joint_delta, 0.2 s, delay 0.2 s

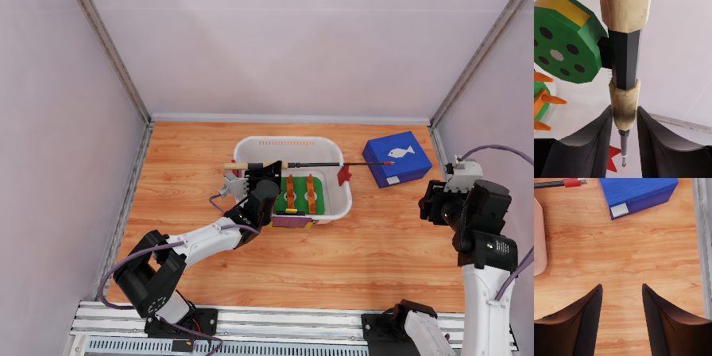R joints -14 53 63 -45 -9 -7, 267 -347 260, 81 -4 -58, -4 -100 0, 39. L joints -44 91 51 22 -40 -103, 399 44 205, 97 -3 -24, 24 1 97, 23. Camera -89 48 970, 51 3 -86, 3 -100 -1

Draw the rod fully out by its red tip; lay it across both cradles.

R500500500500500500501 L496488507433500503477
